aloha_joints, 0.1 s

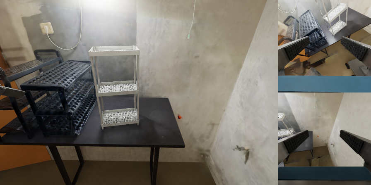R joints 107 65 -40 -81 121 90 38, 347 -420 765, 87 -24 -44, -21 -97 12, 93. L joints -22 64 -61 -117 -83 141 -41, 408 394 553, 77 -1 -63, -34 -85 -41, 92. Torso joints 359. Base. Camera 42 -1 728, 88 1 -47, 1 -100 0
[-0.384, 1.111, -1.056, -2.045, -1.443, 2.464, -0.718, 0.99, 1.860, 1.133, -0.706, -1.408, 2.109, 1.575, 0.669, 1.00, 0.359, 0.000, 0.000, 0.000]

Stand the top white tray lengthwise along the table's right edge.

[-0.384, 1.111, -1.056, -2.045, -1.443, 2.464, -0.718, 0.99, 1.664, 1.312, -0.641, -1.243, 2.097, 1.547, 0.757, 1.00, 0.359, 0.000, 0.000, 0.000]
